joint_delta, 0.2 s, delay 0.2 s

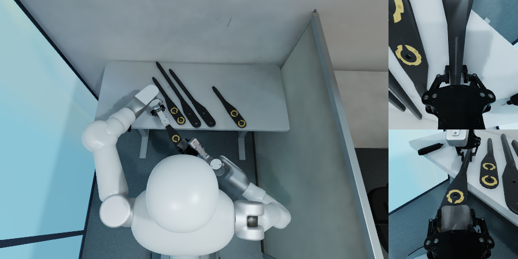R joints 10 37 -52 -114 32 22 -4, 378 37 23, 57 72 -40, 78 -63 0, 58. L joints -97 20 128 -54 -9 -24 -56, 574 199 17, 13 -4 -99, -57 81 -11, 24. Camera -4 -19 1202, 38 0 -93, 5 -100 2

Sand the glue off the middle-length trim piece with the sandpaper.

R500447465505474527459482 L500500500500500500500486
